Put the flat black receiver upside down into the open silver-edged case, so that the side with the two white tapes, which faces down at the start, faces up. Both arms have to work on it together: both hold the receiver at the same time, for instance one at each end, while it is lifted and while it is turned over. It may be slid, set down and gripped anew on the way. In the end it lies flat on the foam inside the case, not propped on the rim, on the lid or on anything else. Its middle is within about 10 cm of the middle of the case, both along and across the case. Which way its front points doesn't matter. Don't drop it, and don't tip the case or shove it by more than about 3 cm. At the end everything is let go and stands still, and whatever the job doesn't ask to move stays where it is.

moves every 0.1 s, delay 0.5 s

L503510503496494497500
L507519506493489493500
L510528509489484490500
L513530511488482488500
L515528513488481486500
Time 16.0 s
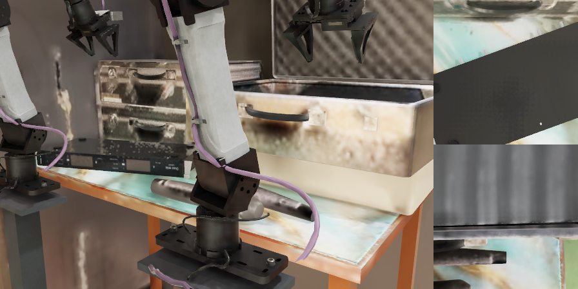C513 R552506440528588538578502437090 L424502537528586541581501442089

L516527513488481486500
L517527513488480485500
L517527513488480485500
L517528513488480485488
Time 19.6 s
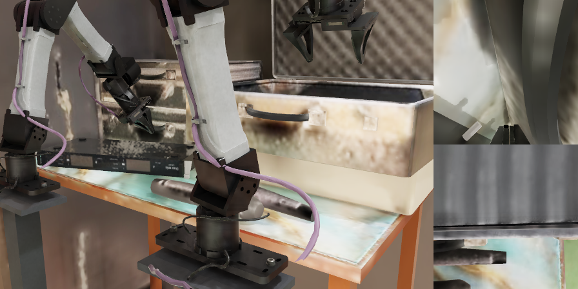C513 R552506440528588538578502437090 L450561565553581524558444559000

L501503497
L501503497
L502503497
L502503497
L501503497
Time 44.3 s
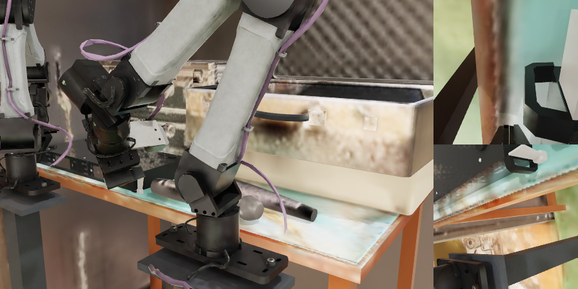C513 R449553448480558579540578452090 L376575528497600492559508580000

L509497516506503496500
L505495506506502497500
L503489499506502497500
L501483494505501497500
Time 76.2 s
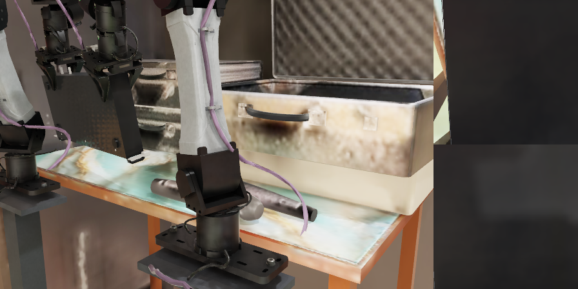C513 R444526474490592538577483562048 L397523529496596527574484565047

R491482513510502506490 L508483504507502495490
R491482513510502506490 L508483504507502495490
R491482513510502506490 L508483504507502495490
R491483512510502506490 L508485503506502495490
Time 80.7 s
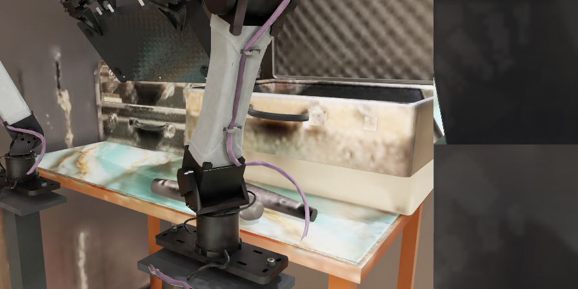C513 R487488454508573568560442555048 L438486505543580541558440556047

R537483504509501491490 L545477509511499489490
R539483507508500491490 L543478509510498489490
R546483508509498491490 L549476509510498488490
R536483508509499491490 L541478511511497489490
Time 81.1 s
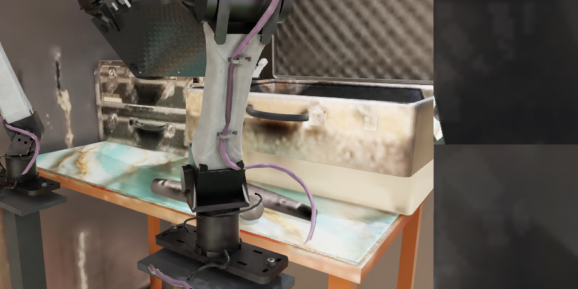C513 R498486451510571569558439554048 L448484502548578540556437555047

R538484509509499491490 L542477512512497488490
R542485512510498491490 L541477512511497487490
R550485513510497491490 L549477512511496487490
R540486514509498491490 L541479515512496488490
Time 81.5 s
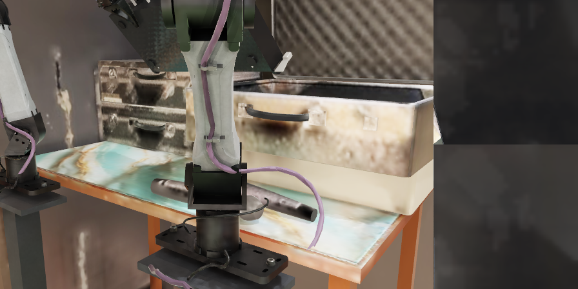C513 R509484449512569571557436552048 L460482499552576539555435553047

R541487516510497491490 L540480516512495488490
R545488517510497491490 L541480515512495487490
R554490516510497490490 L551481514512496486490
R544490516510497491490 L543481516512496487490
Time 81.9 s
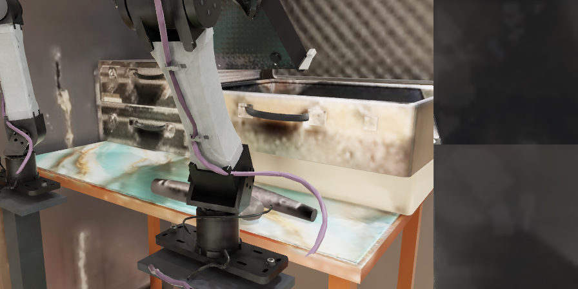C513 R519483447514568572555434551048 L471481497556574537553433551047

R545491517510497491490 L542481515512496487490
R547491516511497491490 L542480514512496486490
R554492516511496491490 L549480514512496485490
R545491515510497491490 L541479514511497486490
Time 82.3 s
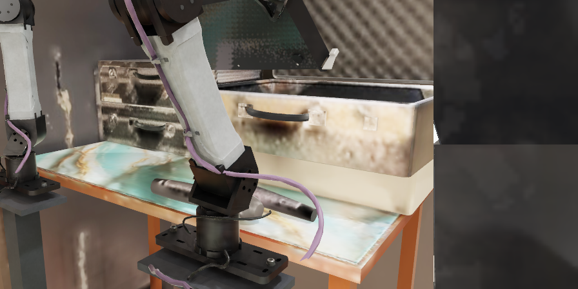C513 R532484446516566573553432550048 L483483497559571538551431551047

R546492516511496492490 L541479514511497487490
R546492516511496492490 L540477514512497486490
R553493517512496492490 L547477514512497486490
R544491515511496492490 L538476513511497486490
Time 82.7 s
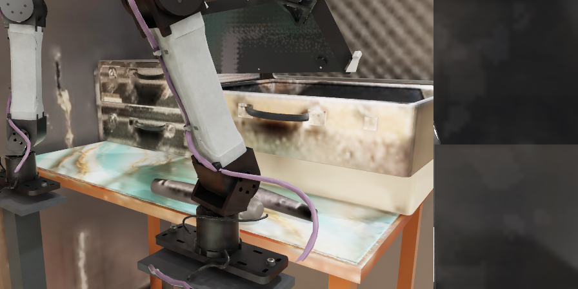C513 R543486447517565574551430550048 L493485498561569538549429550047

R545491516511497492490 L539476514511497486490
R545490516511496492490 L539475514511498485490
R551490518512496491490 L544474516512498485490
R543487516512497491490 L537471514512498485490
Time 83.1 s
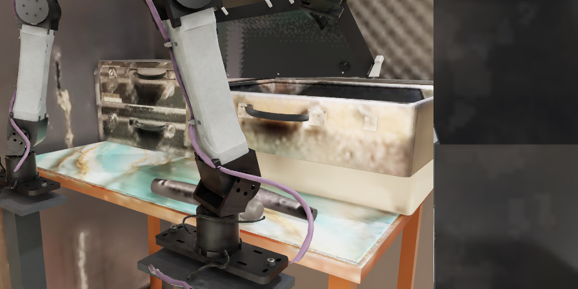C513 R554490449517564575549429550048 L504489499562568539547428550047

R542487518511497491490 L537472517512498485490
R542487521511497491490 L536472520512497486490
R541486523511497492490 L535470521512497486490
R544490526511496492490 L537475524512497486490
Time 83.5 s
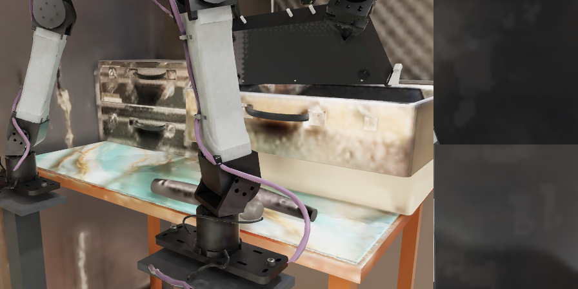C513 R563493451516563576548428550048 L512492500563567540546427550047

R543494527511496492490 L536478525511496486490
R537492525511496493490 L531476524511497487490
R538494526511496493490 L532477526512497487490
R538494528511496492490 L532479527512496487490
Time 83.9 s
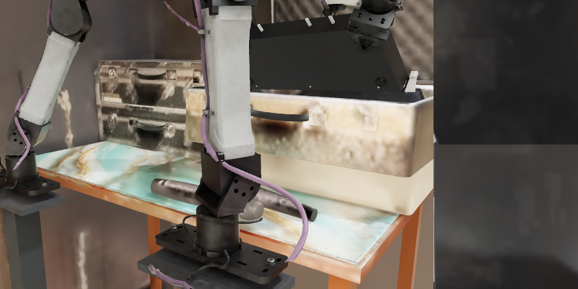C513 R575498456515562577546427550048 L523497504563565542544426550047

R531488523511497492490 L526473523512497487490
R529491521510498492490 L525478523512497487490
R528494518509499492490 L524482523511496488490
R527498517508499492490 L523487523511496488490
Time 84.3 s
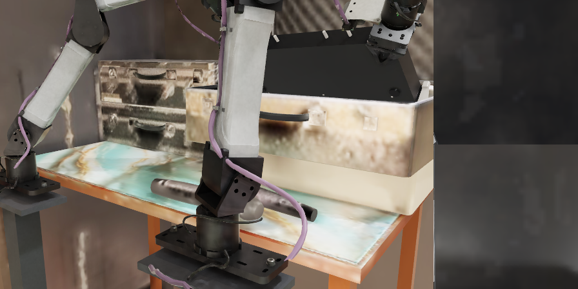C513 R584505462513562578545427551048 L531503508562565543543426551047

R526501516508500492490 L523492523510496488490
R523504514507500492490 L521495522510496488490
R520506511507501493490 L519498520510496489490
R515505508505500494490 L514496517508496491490
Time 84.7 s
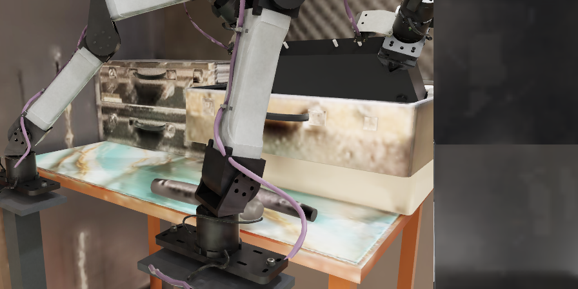C513 R589508466512559580544425549048 L535505511564563544542424549047

R512506505505500495490 L510497515507495492490
R510507504504500495490 L508498513507495492490
R509506503503500496490 L507498513507495492490
R506506501504500495490 L505499511507494492490
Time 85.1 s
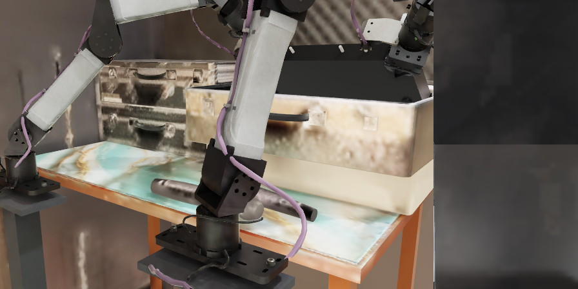C513 R594510470513555583541421546048 L540507515566559547539420546047

R504508499504501495490 L503500510507494492490
R503507498503501496490 L503499509507494493490
R501505496503501495490 L501499507507493493490
R500507495503500495490 L499501505507492493490
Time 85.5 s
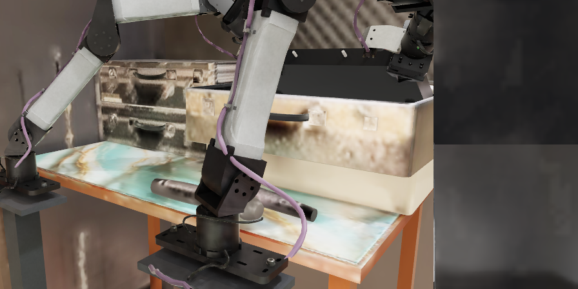C513 R596513472515551585539418543048 L542509516567556549537418543047

R499508494503500495490 L497502504507491493490
R499506495502500496490 L497500504506491494490
R499504496501499497490 L497498505505491495490
R499504496 L497498506504491496490
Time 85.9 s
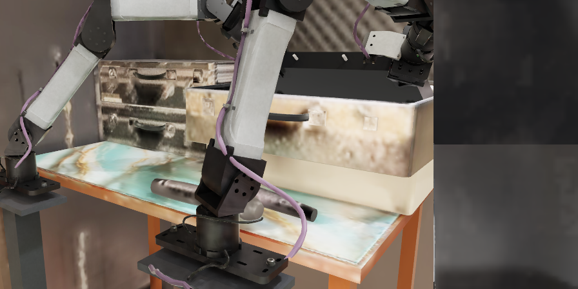C513 R597514472516548586537416539048 L543510517569552550535415540047

R499504496 L496497506504491496490
R498504496 L496497506504491496490
R498504496 L496498505504491496490
R498504496 L496497506504491496490
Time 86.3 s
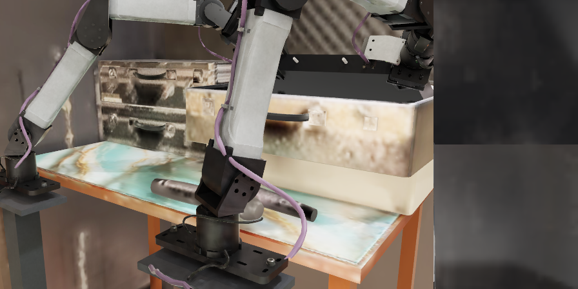C513 R597515472519544588535414536048 L543511516570548552533413537047

R498503496 L496497506504491496490
R498503496 L496497506504491496490
R498503497 L496497505504491496490
R497503497 L496497506504491496490
R497503497 L496497506504491496490
R498503497 L496497506504491496490
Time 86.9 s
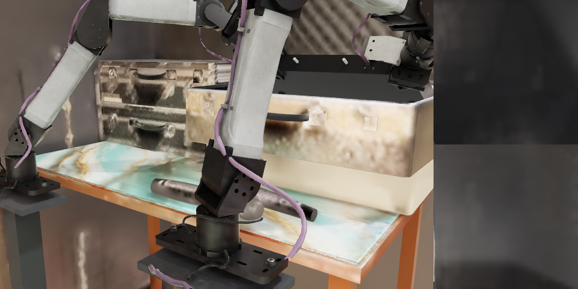C513 R597515472519544588535413536048 L543511516570548552533413536047

R495509496499500500490 L494502506502493497490
R492514496498501501490 L493508505501495498490
R491519494497502503514 L491512506500496499514
R490523494495502505500 L490516505498497501500
R489526495494502507509 L490520505496498502508
R487527495494502511500 L490519511497496502500
R487526496494501513507 L490519515499494502507
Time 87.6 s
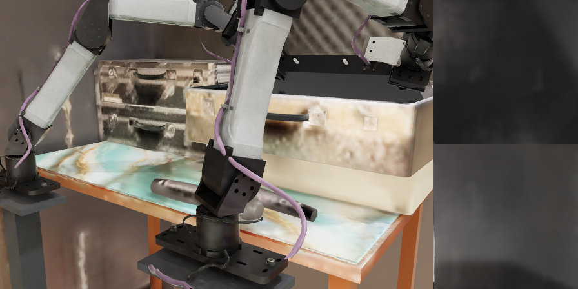C513 R597516472520543588534413535048 L543512516571547553532412535047

R486527496494501515509 L490521518500493503510
R485529496494500516515 L491526520500492504516
R484532496493500518510 L490531522500490506510
R484534496493500519515 L490535523499490507515
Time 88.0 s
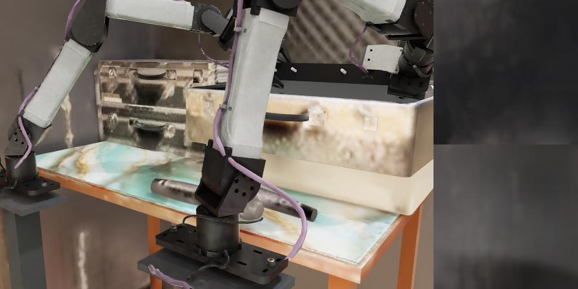C513 R598519471523544587530412537059 L543515513573550546534414538058

R484536495492500521510 L489538523499490509511
R483536494490500523508 L488538523498490510508
R483533494489500524500 L488537523497490512500
R481528492488500524500 L488535523496489513500
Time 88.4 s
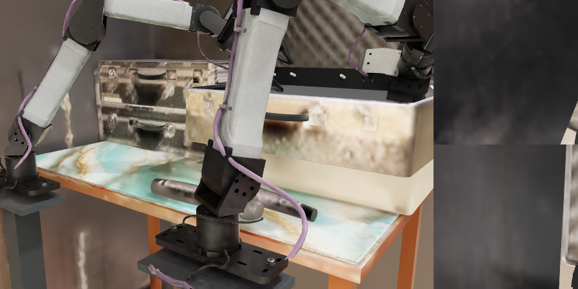C513 R598520471525546585529412538074 L543516511575550542534415540074

R479524490488500524500 L487533522496489514500
R476523487488500524500 L486534521496489515500
R474524485488500525500 L484538520496490516500
R472523483489501524500 L482541519498490517500
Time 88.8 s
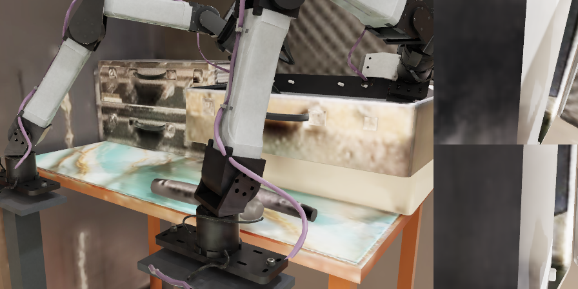C513 R598524471524550583531415542088 L542518509575553539537417543088

R471516482492501522500 L477556517500490521500
R471515483493501522500 L477566519501490523500
R467511480494501522500 L475559518502490522500
R463506477494501522500 L472553514503491521500
